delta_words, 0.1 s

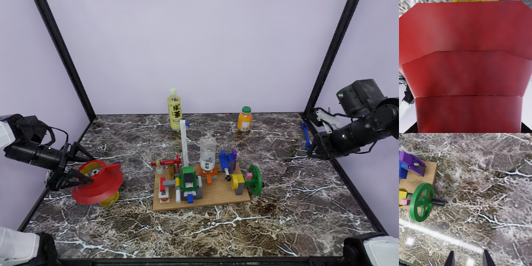R 324 430 408, -21 88 42, 96 10 28, 26. L -341 490 403, 69 70 18, -30 5 95, 88. Camera 653, -1 65 76, 100 1 0

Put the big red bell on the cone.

R right 0 open 1 L right 2 down 41 away 3 tipaway 3 cw 1 close 12
